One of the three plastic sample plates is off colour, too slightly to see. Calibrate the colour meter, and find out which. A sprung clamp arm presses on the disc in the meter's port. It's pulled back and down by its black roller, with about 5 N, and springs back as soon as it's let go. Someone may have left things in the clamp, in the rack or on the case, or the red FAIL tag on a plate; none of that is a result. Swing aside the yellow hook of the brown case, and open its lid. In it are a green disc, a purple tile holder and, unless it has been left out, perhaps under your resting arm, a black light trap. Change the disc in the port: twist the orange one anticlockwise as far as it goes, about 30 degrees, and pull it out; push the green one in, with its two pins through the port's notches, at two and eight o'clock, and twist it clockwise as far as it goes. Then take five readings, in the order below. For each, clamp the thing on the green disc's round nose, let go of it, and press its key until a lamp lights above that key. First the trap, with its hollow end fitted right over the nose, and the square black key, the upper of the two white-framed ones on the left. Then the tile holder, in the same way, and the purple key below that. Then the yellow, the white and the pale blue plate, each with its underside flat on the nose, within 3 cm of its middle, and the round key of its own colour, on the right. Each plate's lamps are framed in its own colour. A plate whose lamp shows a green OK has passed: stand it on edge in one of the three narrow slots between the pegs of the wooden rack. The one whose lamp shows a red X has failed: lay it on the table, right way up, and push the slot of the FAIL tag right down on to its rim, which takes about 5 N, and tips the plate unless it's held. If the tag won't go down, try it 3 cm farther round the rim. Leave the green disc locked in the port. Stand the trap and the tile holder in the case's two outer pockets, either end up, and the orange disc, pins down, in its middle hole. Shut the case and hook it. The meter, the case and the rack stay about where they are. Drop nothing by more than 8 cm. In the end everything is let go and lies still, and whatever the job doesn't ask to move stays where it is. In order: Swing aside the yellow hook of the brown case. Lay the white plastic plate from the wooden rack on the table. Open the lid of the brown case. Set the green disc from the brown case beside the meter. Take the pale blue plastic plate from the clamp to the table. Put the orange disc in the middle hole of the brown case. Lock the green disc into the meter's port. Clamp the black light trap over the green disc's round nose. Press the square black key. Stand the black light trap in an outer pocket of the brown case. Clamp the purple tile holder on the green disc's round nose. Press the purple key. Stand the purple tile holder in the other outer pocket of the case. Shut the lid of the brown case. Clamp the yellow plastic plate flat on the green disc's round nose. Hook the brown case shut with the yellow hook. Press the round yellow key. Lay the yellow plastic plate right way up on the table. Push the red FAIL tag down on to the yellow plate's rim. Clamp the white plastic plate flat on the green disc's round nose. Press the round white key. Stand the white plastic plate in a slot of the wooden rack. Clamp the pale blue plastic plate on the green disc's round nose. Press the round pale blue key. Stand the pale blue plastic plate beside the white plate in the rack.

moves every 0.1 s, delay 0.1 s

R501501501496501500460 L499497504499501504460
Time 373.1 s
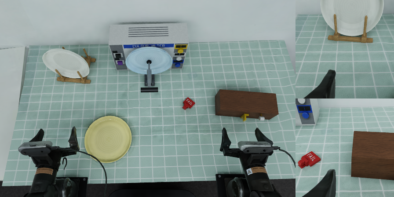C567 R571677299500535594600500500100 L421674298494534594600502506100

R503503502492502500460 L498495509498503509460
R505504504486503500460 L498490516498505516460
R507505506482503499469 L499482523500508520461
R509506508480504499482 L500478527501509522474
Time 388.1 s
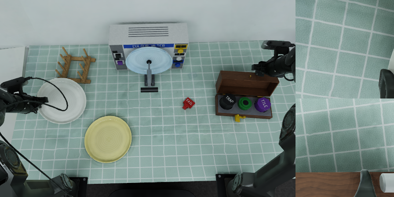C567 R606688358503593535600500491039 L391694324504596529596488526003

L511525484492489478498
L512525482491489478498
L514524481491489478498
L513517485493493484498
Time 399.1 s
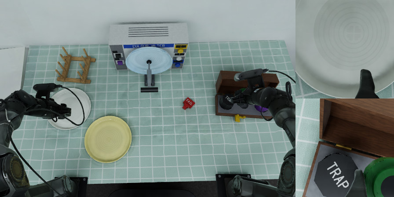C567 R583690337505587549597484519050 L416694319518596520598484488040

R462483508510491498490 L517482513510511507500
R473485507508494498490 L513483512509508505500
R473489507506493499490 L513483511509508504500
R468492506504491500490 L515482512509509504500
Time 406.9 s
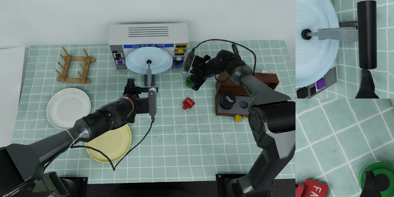C567 R535696358465588532543485589029 L486677330520579558497560420040

R478467505523513505500 L507485503502498494500
R479466505524513506500 L507485503502498494500
R481466504524512508500 L507485503501498494500
R483465503524511509500 L507485503501498494500
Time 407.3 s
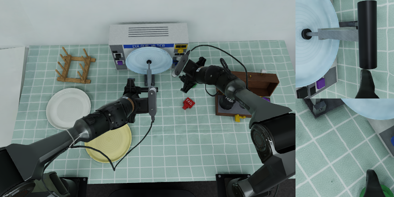C567 R527690359468577555556468577029 L486677330520579559497560420040

R485466502524509509500 L507485503502498494500
R486465502524509511500 L507484504502498494500
R487465501524507513500 L507485503502498494500
R487465500525505514500 L507485503502498494500
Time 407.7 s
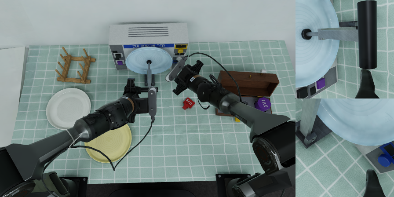C567 R523685359469559574566457562029 L486677330520579558497560420040

R487464499525503514500 L507485503501498494500
R489464498525503515500 L507485503501498494500
R490464497524503516500 L507485503502499494500
R491466495523502516500 L507485504502498495500
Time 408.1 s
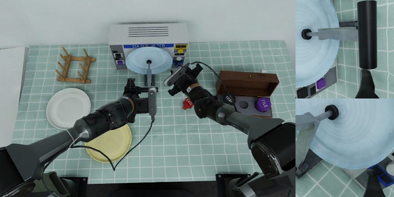C567 R519677359466534588575453547029 L486677330520579559497560420040

R492476499516500511500 L507485503502498494500
R493484503510499506500 L507485503501498494500
R493489505505499503500 L507485503501498494500
R494490507503499503500 L507484503502498494500
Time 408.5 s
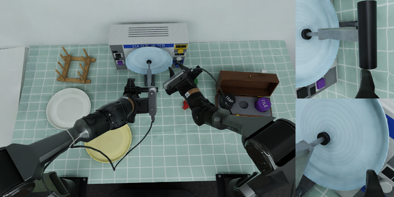C567 R518675359465522591578454541029 L486677330520579558497560420040

R493488508503499503500 L507484504502498494500
R494488508503499503500 L507484503502498494500
R495489505503499502500 L507485503501498494500
R496489503503499502500 L507485503501498494500
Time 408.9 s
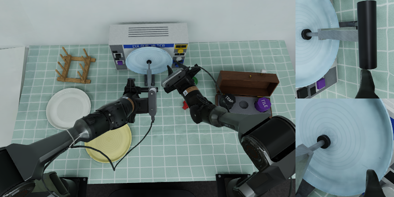C567 R516675361465521591579454541029 L486677330520579558497560420040

R497489502503499502500 L507485503502498494500
R497488501503499502500 L507484504502498494500
R497488501503499502500 L507484503502498494500
R497487501503499502500 L507485503501498494500
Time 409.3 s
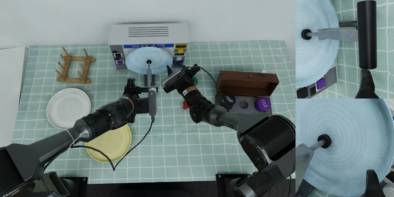C567 R516675362465521591579454541029 L486677330520579558497560420040

R497487501503499502500 L507485503501498494500
R497487501503499502500 L507484503502498494500
R497487501503499502500 L507484504502498494500
R497487501503499502500 L507484504502498494500
R498489501503499502500 L507484503501498494500
R499491500 L507485503501498494500
R500492500 L507485503502498494500
R500492500 L506485504502498494500
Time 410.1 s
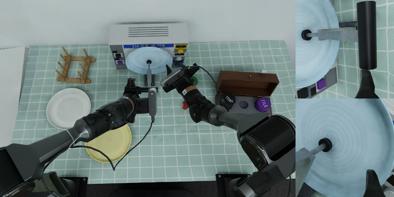C567 R516674362464521591578454542029 L486677330520579558496560420040

R501492501 L507484503501498494500
R501492501 L507485503501498494500
R501492500 L507485503502498494500
R501492500 L506484504502498494500
R501492501 L506485504501497494500
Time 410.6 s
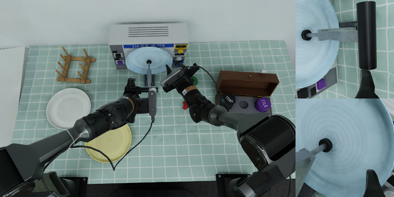C567 R515674362464521591578454542029 L486677330520579558496560420040

R501493500 L507485503501498494500
R501492500 L506485503502498494500
R501492501 L506485504502498494500
R501493500 L506485504502497494500
R501492500 L507485503501497494500
R501492500 L507485503501498494500
R499488510 L511484509502498494500
R497485519501500502500 L515484515502498494500
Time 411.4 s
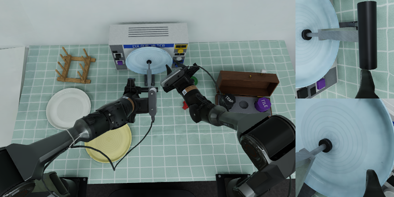C567 R515673362464520591579454541029 L486677330520579558497560420040

R495487525 L516490519502498494500
R494496526498499500500 L514497519501498495500
R496504517497499499500 L511495514501498494500
R499506508497499499500 L509489510502498494500
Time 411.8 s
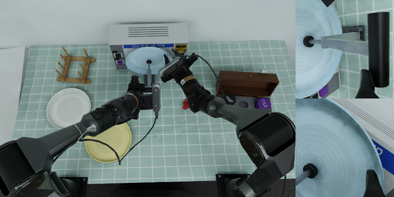C567 R513669371463518591579455541029 L489680334519579558497559420040

R500505502498500500472 L508485506502499493460
R501504501498500500472 L508484506502498493460
R501503501499500500487 L507487503502499495476
L507487501501499495482
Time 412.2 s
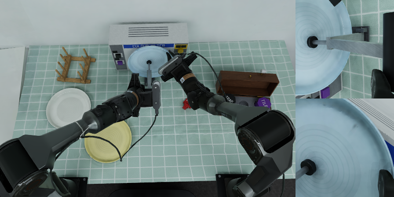C567 R514671371463521591578454542004 L489679335520578559498560420018

R499497501 L507487501501499495482
R499497501 L507487501501499495482
R499497500 L507497492500499495490
R499497500 L508506482498499495490
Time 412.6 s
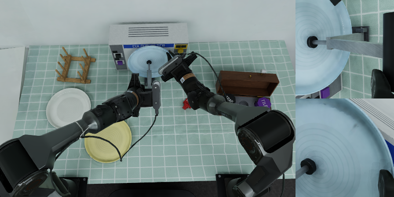C567 R514671371463521590578454543004 L489679335520578559498560420018

R499497501 L508518474496499495490
R499496501 L508526469494499496490
R499496501 L508522474495499496490
R503496495 L508526476494499496490
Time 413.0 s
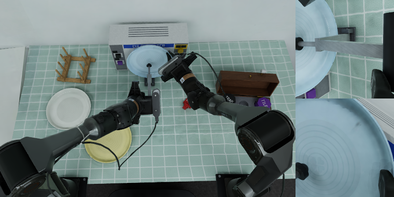C567 R513671371463521590578454543003 L489686329520580557499558419018

R506496489 L508531476493499496490
R507496488 L508527479494499496490
R519487491 L507518485496499497490
R530480495502501502498 L507508491497499497490
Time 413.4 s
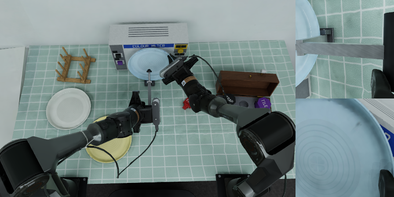C567 R516672368463523590578455544003 L489693324521582554500555416018

R532479497 L507503494498499497490
R534481497 L507502494498500497490
R535483496 L507502494498499497490
R534484496 L507502494498499497490
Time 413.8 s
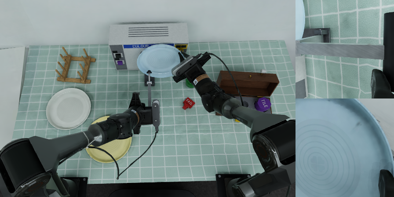C567 R527666368464521591579455542003 L489694324521582553500555416018

R524487496 L507502494498499497490
R519489496 L507501494498500497490
R517491496 L507501494498500497490
R518491497 L507501494498500497490
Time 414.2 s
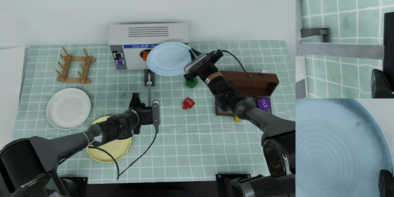C567 R535663368463521591579455542003 L489694323521582554500555416018

R515491497 L507501494498500497490
R513492497 L507501495498500497490
R511493496 L507501494498500497490
R510493497 L507501494498499497490
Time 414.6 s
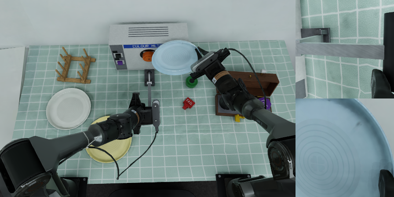C567 R539661368463520591579455542003 L489694323521582554500555416018

R510494497 L507501494498499497490
R510494497 L507501494498500497490
R508494497 L507501494498500497490
R505495497 L507501494498500497490
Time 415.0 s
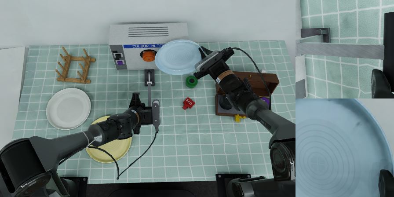C567 R542660368463521591578455542003 L489694323521582554500555416018

R503496497 L507501494498500497490
R503496497 L507501494498500497490
R503496498 L507501495498500497490
R503496498 L507501495498500497490
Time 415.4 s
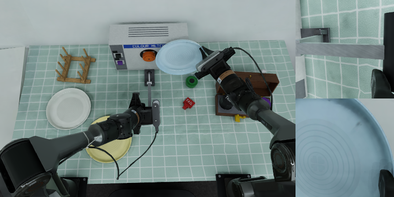C567 R542660367463521590578455543003 L489694323521582553500555416018

R502497498 L507501495498500497490
R502496498 L507501495498500497490
R502496498 L507500495498500497490
R502496498 L507500495499500497490
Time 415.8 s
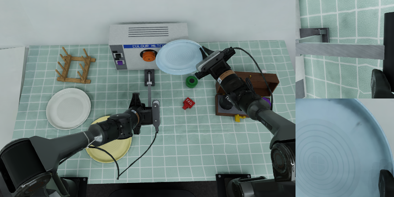C567 R542660367463521590578455543003 L489694323521582553500554416018

R502496498 L507500495499500497490
R502496498 L507500495499500497490
R502497498 L507500496499500497490
R502499499 L507500496499500497490
